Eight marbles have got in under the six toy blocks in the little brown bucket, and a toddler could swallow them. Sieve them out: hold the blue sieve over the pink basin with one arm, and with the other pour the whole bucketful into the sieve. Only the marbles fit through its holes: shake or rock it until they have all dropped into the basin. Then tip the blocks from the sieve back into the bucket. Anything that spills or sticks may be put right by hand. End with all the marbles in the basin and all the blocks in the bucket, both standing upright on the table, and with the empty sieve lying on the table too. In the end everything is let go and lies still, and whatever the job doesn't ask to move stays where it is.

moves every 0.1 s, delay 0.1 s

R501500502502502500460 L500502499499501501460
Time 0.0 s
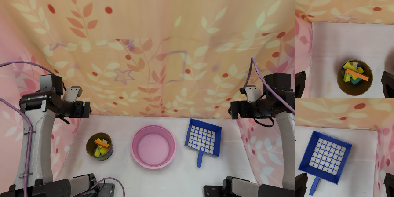C552 R594639340500589546600500500090 L419641342502588547600499497090

R501501505504504499460 L499504498497503502460
R497509502508508499478 L498513496493507504460
R494516498512511498500 L496522494488510506477
R485529488515514498500 L495535492482514507488
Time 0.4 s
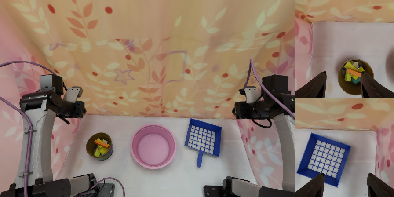C552 R593644340503587548600499495049 L419642342502590544600501493029

R481535484518517498500 L494543491477516508500
R480541482519520498500 L493547490475517509500
R482542483520523499500 L493546489475518510500
R483541486522524500500 L494545487475519510500
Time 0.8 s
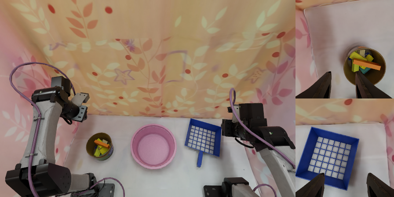C552 R583661330510581558599497487049 L417656341500597523597505477028

R484541486523525501500 L493544487475519510500
R482539486523525504500 L492545487474519510500
R481538487523525506500 L492545487474519510500
R481538487522523506500 L492544488474519510500
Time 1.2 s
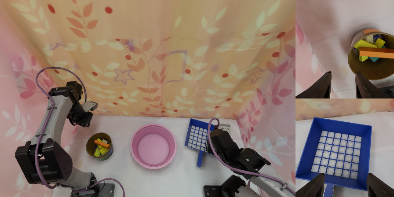C552 R571678322516572568597499478049 L415671339493600499591506458028

R481538486520521506500 L492543488474519510500
R486532488518517503500 L493537489477517508500
R489525491516513501500 L494532488479514507500
R495513496513509501500 L496520489485510505500
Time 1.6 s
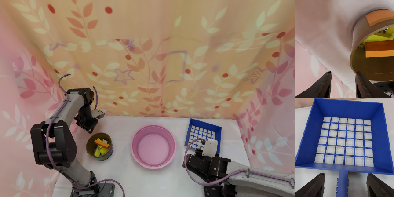C552 R562695315527564572595496468049 L414685338483596477581501442028

R499504499511506500500 L497512490489507504500
R503497502509504500500 L498505491492504502500
R505495503507502499500 L498502491494503502500
R505494503506501498500 L498501491494502501500
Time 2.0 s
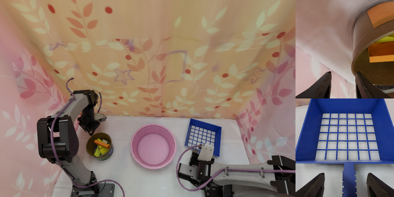C552 R561697315528562573593501464049 L414687338480595475579501439028

R506494503505500497500 L499501490494502501500
R507494502504500496500 L499501490494502501500
R507494502504500496500 L499501490494501501500
R507495501503500496500 L500500491494501501500
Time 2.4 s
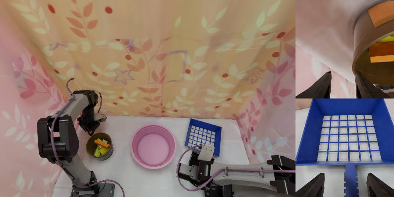C552 R561696315528560575593502463049 L413688337479594475579501439028

R506497501502500496500 L500500492495501500500
R505498500501500497500 L500499494497501500500
R504499499 L500499496
R502500499 L500499498
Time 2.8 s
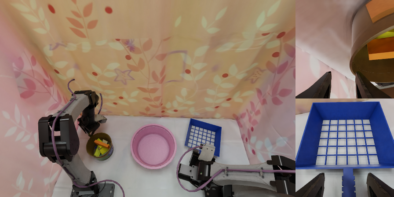C552 R562695315530558576593500463049 L413688336479593471578499438028

hold
hold
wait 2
R497504499500500502500 L500502502502499500500
R494507498500500505500 L499506504504499500500
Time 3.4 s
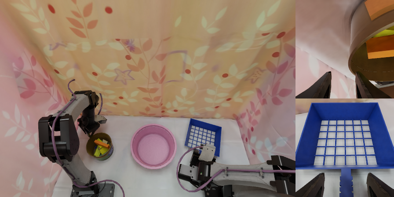C552 R563695315530558576593500463049 L413688335479593470578498438028

R491518497500500505500 L499516502504499500500
R489527497500499506500 L499525502505499500500
R493533498500499504500 L500528501504499500500
R495534499500500504500 L500528503503500500500
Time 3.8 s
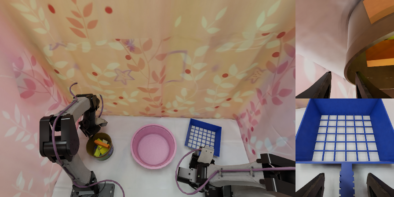C552 R563701314530558576594498465049 L414694332479593469578497438028

R495525500499501503500 L500519506503500500500
R495517500499500503500 L499514506
R493508500500500505460 L499509506503499500472
R495506500499500504460 L499506505502499500472
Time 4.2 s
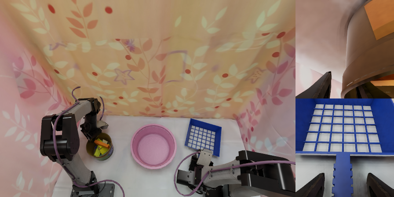C552 R563707314530557576594498465029 L414698332479593470578498438009

R496504500499500502471 L500504504502499500490
R496504499499500502481 L499505506502499501495
R497504499499500502481 L499505506502499501495
R496504499499500502481 L498505506502499501495
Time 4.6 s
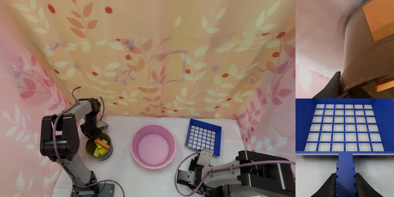C552 R563707314530557576594498465020 L414698332479593469578497437006

R502500498498500498490 L498503504
R507495497497500495490 L499501502501499501495
R508480496496500494490 L499494502
R509465496496500494490 L499487501
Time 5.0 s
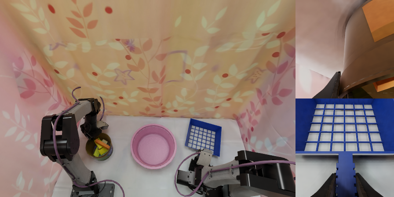C552 R564707313530558576593497465020 L414698332479593469578497437006

R506452498498500495490 L499481502
R505445500500500495490 L499474503
R504451501501500495490 L499474504
R502458502501500497490 L500475501501499500495
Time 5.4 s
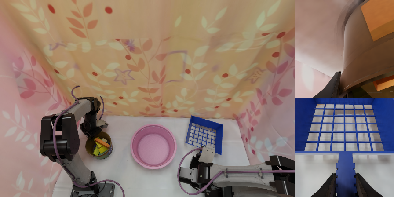C552 R561693313527560575593502464020 L413696334478593471578499438006

R504472501501500496490 L501480496
R505482501501500496490 L501482495
R506489501501500496490 L502483495
R504491501501500497490 L502484496
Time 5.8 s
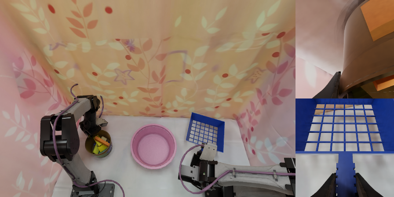C552 R561688313528560575593500464020 L413694334478593471578499438006

R503491502 L502484496
R502491502 L501484496
R501491502 L501486497
R500493502 L501490497
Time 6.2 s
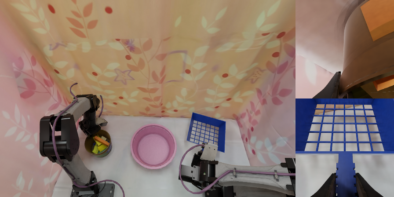C552 R562687313529560575593500464020 L413692334478593471579499438006

R500495502 L501496497
R501497502 L501500498
R500498502
R499498502 L501502501
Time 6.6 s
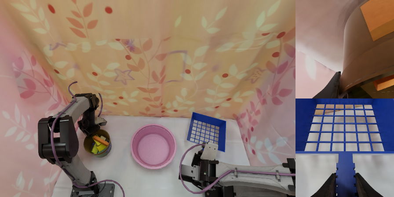C552 R562686313529560574593499464020 L413690333478593471579499438006

R499498502 L501502501
R499498501
hold
hold
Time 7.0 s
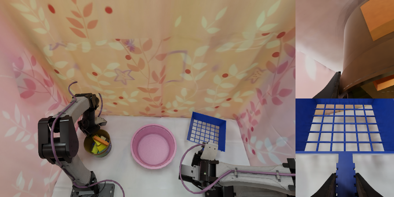C552 R562686313529559575593499465020 L414690333478593471579499438006

hold
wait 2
R499499498 L503498500
R498498497500499500490 L505495499501501499495
R483493492501493499490 L515482498504502498495
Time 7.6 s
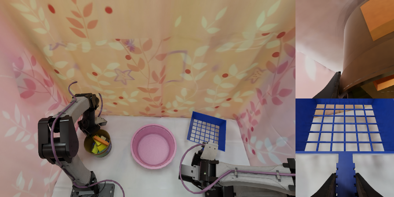C552 R562685313529559575593500464020 L414690333479593471579499438006

R468490486501487498490 L524469498508504497495
R446488481501480498490 L536452500513507496495
R434488478502476499490 L542441503517508495495
R428492476501473499490 L545438505519508493495
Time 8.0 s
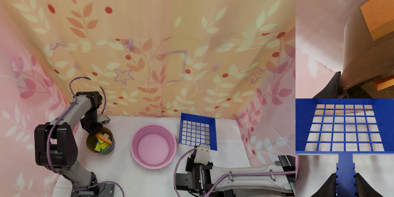C552 R546681308514558580599499484020 L423678335480597485573505432006

R424497476501471499490 L545440505520507492495
R422501477501471500490 L547446505519507492495
R419504478501470502490 L551451508519508491495
R430508482500475502490 L557458511518510491495
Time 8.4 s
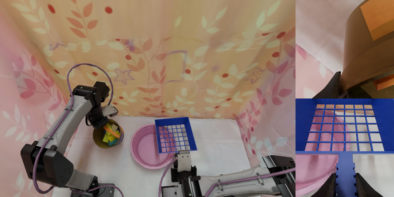C552 R524681302491557582599497513020 L439660336487599509564515425006

R441511485500479502490 L562462515517511491495
R459510489500486502490 L567469519515512491495
R473509491499490502490 L572474523514512490495
R483506493498494503490 L576485527512513490495
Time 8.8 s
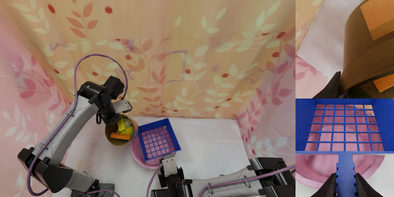C552 R512683300481556581596494528020 L459649338498597524552521417006

R488505494497496503490 L580491530512513490495
R491505494497497502490 L583493531513514488495
R492506494497497502490 L585492531514514486495
R492506494497497503490 L585489533516513483495
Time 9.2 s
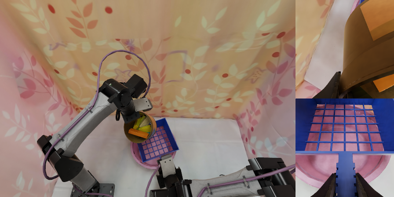C552 R511683300479556580595494529020 L482648342508595529537524410006

R492506495497498503490 L586486535518513481495
R494506495497498502490 L574484535521510477495
R497507496497498501490 L563481535523507474495
R499505497 L545482529523504472495
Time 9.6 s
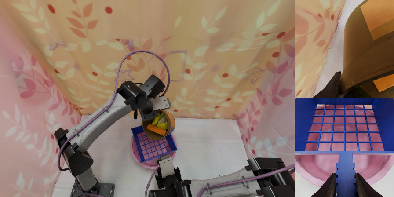C552 R509684299476556579595497531020 L502650347524590537530529409006

R501504498 L533478524524502471495
L525473520526501469495
L524468520528501467495
L523470519528501467495
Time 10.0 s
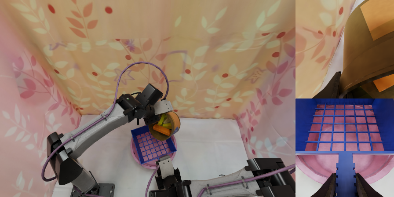C552 R509685298476557578595497532020 L504655347540578548535535413006

L522472519527500467495
L519472518526500468495
L516469516526500468495
R500497501 L511467513525499469495
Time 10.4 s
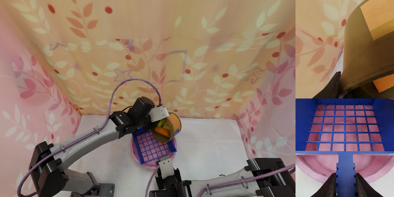C552 R509686298476558577595497532020 L505661347552565555539540417006

R500497502 L507466511524499470495
R500496502 L505464510522499471495
R500496502 L503463509521499473495
R500496502 L502460508520499474495
